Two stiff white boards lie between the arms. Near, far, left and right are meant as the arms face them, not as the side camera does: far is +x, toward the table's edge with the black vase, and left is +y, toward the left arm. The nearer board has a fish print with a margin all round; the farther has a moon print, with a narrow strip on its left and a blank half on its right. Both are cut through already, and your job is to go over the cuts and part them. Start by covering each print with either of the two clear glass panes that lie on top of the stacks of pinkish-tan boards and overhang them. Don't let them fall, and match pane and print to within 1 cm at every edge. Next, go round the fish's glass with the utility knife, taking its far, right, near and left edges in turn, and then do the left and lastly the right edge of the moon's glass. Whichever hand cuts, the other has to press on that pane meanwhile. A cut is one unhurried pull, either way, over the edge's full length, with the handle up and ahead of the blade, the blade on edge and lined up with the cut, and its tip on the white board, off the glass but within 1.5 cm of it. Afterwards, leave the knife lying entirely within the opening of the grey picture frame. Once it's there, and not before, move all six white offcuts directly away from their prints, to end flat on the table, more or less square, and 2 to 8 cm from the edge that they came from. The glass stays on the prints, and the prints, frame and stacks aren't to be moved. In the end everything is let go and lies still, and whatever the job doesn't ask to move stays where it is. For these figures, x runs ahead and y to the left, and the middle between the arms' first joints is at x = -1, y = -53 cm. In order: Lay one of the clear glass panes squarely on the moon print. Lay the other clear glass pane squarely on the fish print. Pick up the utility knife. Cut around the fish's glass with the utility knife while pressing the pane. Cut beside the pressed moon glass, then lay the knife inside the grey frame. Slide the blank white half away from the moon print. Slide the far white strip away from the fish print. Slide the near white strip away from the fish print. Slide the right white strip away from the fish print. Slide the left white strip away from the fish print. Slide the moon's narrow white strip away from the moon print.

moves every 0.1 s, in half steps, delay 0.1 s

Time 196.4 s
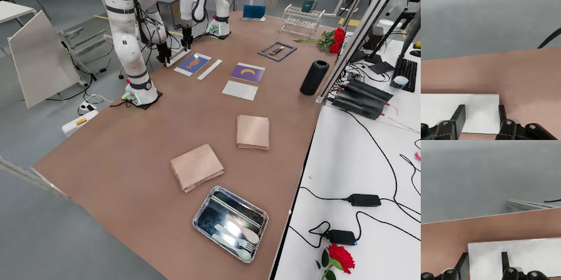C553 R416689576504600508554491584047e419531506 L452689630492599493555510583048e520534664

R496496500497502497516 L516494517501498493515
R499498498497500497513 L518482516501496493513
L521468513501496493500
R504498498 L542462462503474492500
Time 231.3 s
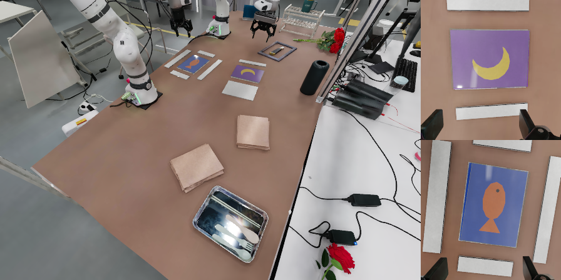C553 R456639572511599500592490462086e375527489 L581637553490599504408489538088e560541664

R493494499
R498494496
R500494496
R501496497
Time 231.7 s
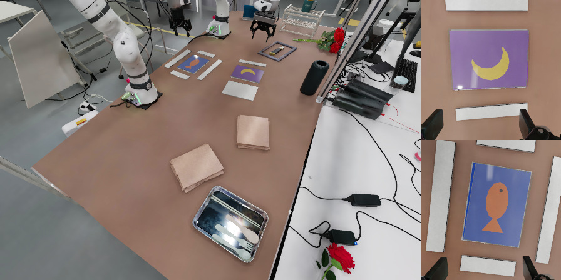C553 R455638573510599501592491462086e375527488 L581638553490599504408489539088e560541664

hold
hold
hold
hold
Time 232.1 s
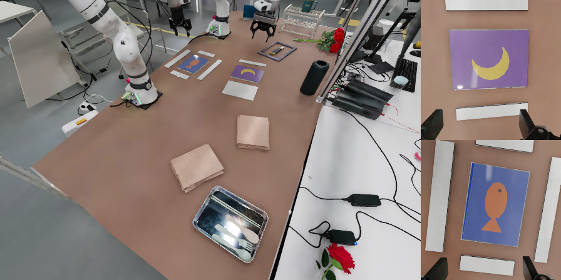C553 R455638572511599501592490462086e374527488 L581638553490599504408489539088e560541664

hold
hold
hold
hold
